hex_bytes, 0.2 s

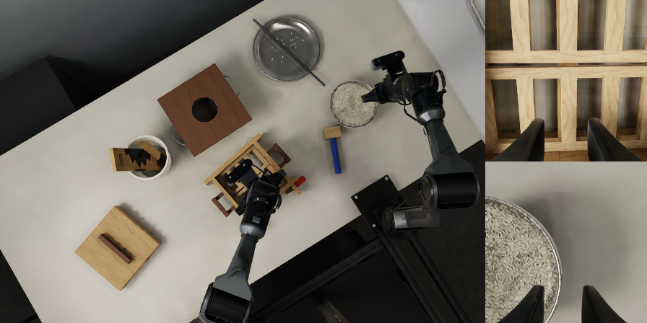R 386 1215 312, -6 98 18, 95 0 30, 23. L 52 1257 43, 0 100 7, 75 -5 66, 27. Camera 1331, 0 100 10, 100 0 0

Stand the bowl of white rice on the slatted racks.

7FF7FB803800800800C267FB6B87468258F27F6B23
